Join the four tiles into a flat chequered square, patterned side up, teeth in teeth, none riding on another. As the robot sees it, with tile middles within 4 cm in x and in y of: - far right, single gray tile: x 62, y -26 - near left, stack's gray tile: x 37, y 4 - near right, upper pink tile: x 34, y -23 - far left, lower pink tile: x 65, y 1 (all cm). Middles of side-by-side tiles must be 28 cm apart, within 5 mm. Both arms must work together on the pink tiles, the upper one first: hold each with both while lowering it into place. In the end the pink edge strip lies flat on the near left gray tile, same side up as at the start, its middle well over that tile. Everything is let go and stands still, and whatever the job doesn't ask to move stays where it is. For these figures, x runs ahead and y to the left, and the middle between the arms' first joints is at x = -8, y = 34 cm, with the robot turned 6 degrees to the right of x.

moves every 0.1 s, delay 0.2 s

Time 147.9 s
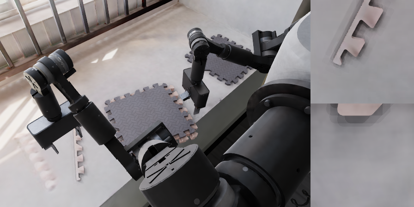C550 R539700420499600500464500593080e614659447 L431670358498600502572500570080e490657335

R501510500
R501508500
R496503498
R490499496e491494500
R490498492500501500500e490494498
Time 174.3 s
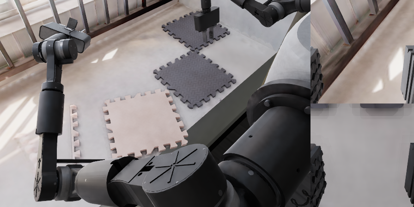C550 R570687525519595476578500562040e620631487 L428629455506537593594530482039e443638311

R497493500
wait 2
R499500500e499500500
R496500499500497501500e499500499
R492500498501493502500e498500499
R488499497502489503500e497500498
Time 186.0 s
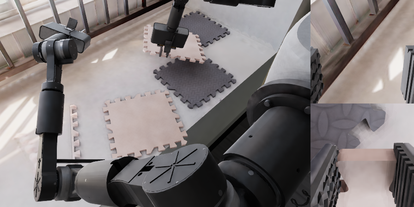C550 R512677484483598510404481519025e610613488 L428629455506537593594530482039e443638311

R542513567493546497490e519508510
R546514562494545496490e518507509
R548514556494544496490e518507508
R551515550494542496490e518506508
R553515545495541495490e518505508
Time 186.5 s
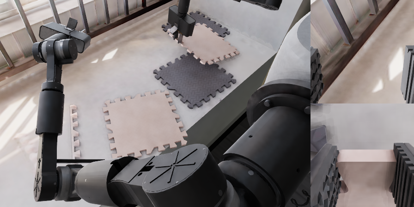C550 R533683518496600507452492588025e619617493 L428629455506537593594530482039e443638311

R555515541495540494490e517505507
R553514535496537494490e516504507
R551512529496535494490e516504506
R549511524496533494490e516503506
R545511519497531495490e516503506
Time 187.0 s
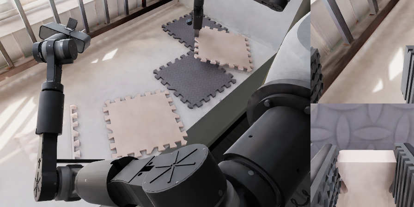C550 R561691539509600497524501597025e628619496 L428629455506537593594530482039e443638311

R542509515497527495490e515503505
R539508512497524495490e512502504
R533507510497521495490e510501503
R528506507498517496490e508500503
R521504504498514497490e508501502
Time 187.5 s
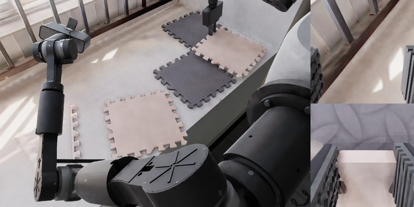C550 R582695547514598485568501574025e635620499 L428629455506537593594530482039e443638311

R517504504499510497490e505501501
R508502501499505499490e502500501
R504500500e501500500
hold
hold
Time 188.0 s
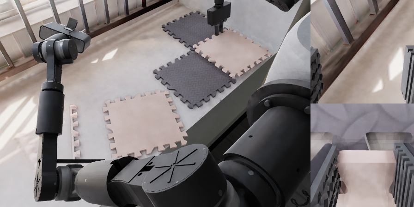C550 R589697548515597481578500562025e637621500 L428629455506537593594530482039e443638311

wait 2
L515517505499502499500e507507504
L556559518496508496500e527526512
L611605528493515493500e554547521
L587574520496511493500e542534516
L619580516496513491500e558539515
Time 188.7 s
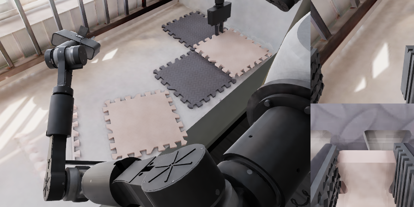C550 R589697548515597481578500562025e637621500 L449652461517541589592526471039e452645314

L587556511498509495500e543528511
L638571505497514490500e567535512
L600546504499511493500e550524509
L644548495498514489500e573527509
L601528498500509494500e553518506
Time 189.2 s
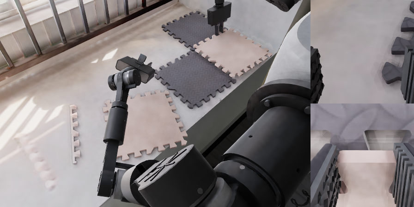C550 R589697548515597481578500562025e637621500 L505686466541542581586511451039e481663321

L637523490500512490500e571516506
L667510487504514489500e589513506
L613503488502509491500e560507503
L579492491502506493500e544501501
L567490494503505495500e537499502
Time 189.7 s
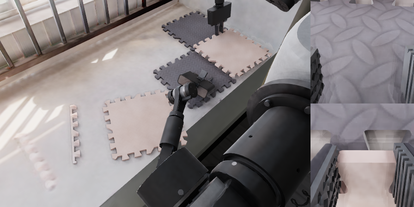C550 R589697548515597481578500562025e637621500 L571696463562532572575502434039e512671324

L538493496501502496500e521499501
L508497499
hold
hold
hold
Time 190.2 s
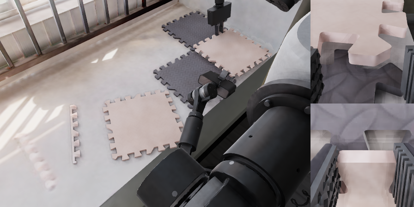C550 R589697548515597481578500562025e637621500 L586695461566528570573501432039e523671325

L502499503500500500494
L504499504500500500494
L504499504
L503499503
L503499503
L503499503
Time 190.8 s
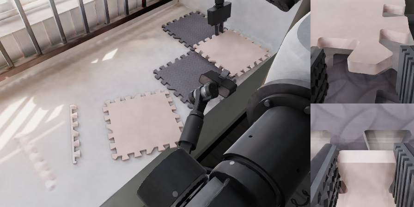C550 R589697548515597481578500562025e637621500 L588694462565528570573501432034e522670327

L502499503
L502499502
L502500502
L502500502
L502499502
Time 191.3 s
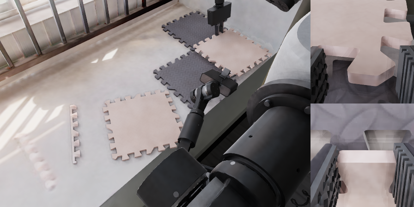C550 R589697548515597481578500562025e637621500 L589694464565528570573501432034e520669328

L502499502
L502499502
L502499502
L501499502
L502499502
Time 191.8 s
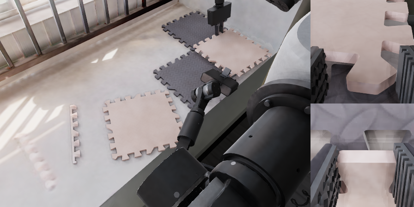C550 R589697548515597481578500562025e637621500 L590694465565528570573501432034e519668330

L502499502
L502499502
hold
hold
hold
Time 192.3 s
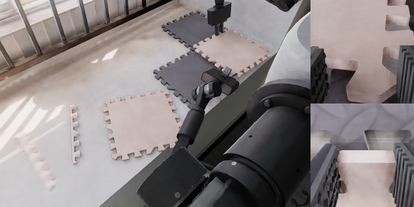C550 R589697548515597481578500562025e637621500 L590694466565528570573501432034e518667331

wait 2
L500500500500500500473
L500500500500500500473
L500500500500500500489
L500501500500500500494
L500500500500500500494
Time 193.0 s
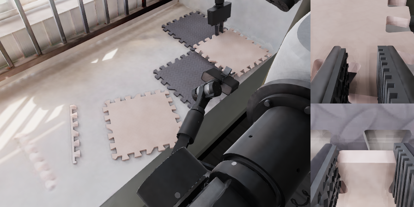C550 R589697548515597481578500562025e637621500 L590694466565528570573501432014e518667332

L500499500500500500493
R501501502 L502501501
R502502503 L504503502
R503503503 L504503502
R502502503 L504502502
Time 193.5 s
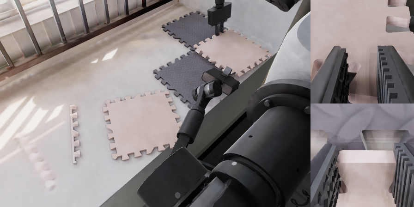C550 R590697548515597481578500562025e637621500 L591694466565527571573500432014e518667332

R502501502 L503501502
R502501502 L503502502
R502501502500499500490 L503502502
R501501502 L502501502500500500490
R501501502 L502501501
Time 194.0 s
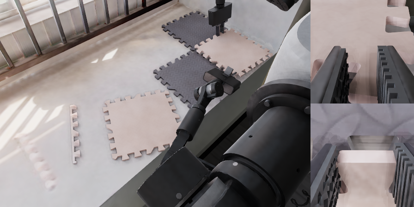C550 R591698550515597481578500563025e637620500 L593695467565527571573500432014e516665335

R501500501 L502502501
R500501501
R500502500 L500501500
R500502499 L500502500
R500502499 L500502500
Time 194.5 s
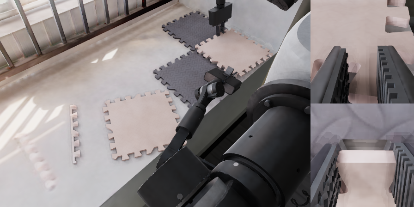C550 R591699550515597481577500563025e636620500 L594696468565527571574500432014e515664337

R499502499 L500502500
R499502499 L500502500
R500503499 L500502500
R500502500 L500502500
R499502499 L499502500
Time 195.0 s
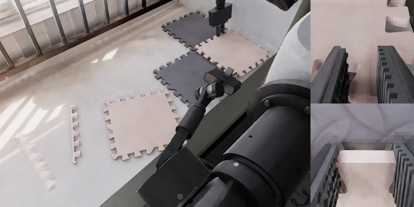C550 R591700550515597481578500563025e636620500 L594697468565527571573500432014e515663337

hold
hold
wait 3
R500502500 L500501500
R500502500 L500502500
R500502500 L500502500
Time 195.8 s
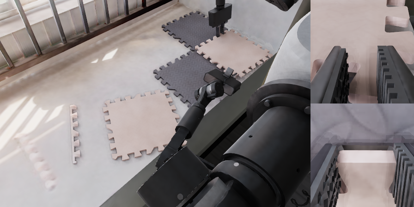C550 R591701550515597481577500563025e636620500 L594697468565527571573500432014e514663337

R500503500 L500502500
R500502500 L499502500
R501501500 L500502500
R500501500
R500502500 L500502500
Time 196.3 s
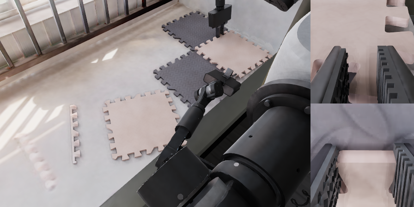C550 R591702550515597481577500563025e636620500 L594698468565527570573500432014e514663337

R500502500 L500503500
R500502500 L500503500
hold
hold
hold
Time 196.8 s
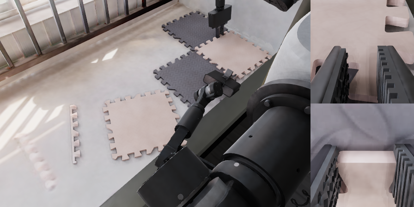C550 R591702550515597481578500563025e636620499 L593699468565527571573501432014e514663338

hold
R500501500500500500515 L500500500500500500515
R500501500500500500515 L500500500500500500515
R500500500500500500509 L500500500500500500507
hold
hold
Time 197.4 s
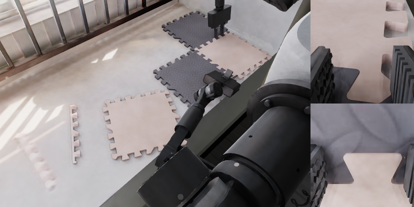C550 R590702550514597481578501562039e635620499 L593700468565527571573500432028e514663338

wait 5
R501497500 L501498500500500500511
R501492501 L501495500500500500511
R499474495 L493480493
R496456488 L485466486
R496451488 L481464483e504520470
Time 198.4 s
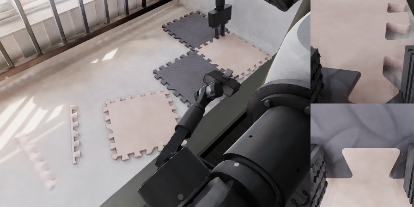C550 R590697548515597479578501562039e637620500 L594693468566527570573499432039e514664336

R497453489 L481462483e510518473
R498473495 L489478491
R500494501 L498495497
hold
hold
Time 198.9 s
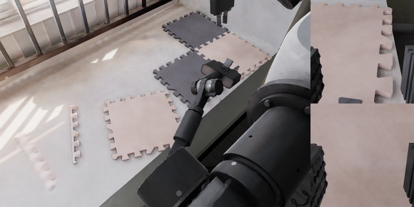C550 R589679543515597481578501563039e642619502 L587679462566526571573500432039e514669328

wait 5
L483504503499499501500e491500500
L436511510497495504500e467498498
L373513517496489509500e436493494
L315500519497483513500e410483490
L379494511499489509500e442486493
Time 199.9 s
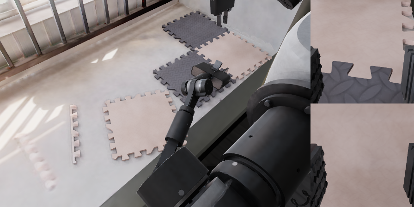C550 R589679544515597481578501563039e642619502 L561685465558533574578501438039e502668326

L362473506500487510500e436477491
L401476503499491507500e454482493
L360449499502486510500e438469488
L402460496502490506500e456477490
L372432488504486510500e445465484
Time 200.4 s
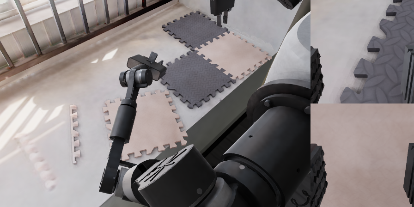C550 R589679544515597481578501563039e642619502 L493673467535543583589512456039e469657320

L347403474505483510500e435452478
L392425482505488508500e455465484
L427441481504491506500e470472487
L443450481503493505500e476477488
L467469489502496503500e487487493
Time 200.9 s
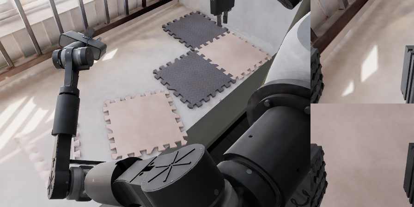C550 R589679544515597481578501563039e642619502 L437639458510540591594526478039e447642313

L494494498
hold
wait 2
R495502497e497502499
R481507489500502500500e488505495
R464514476501505500500e476509489
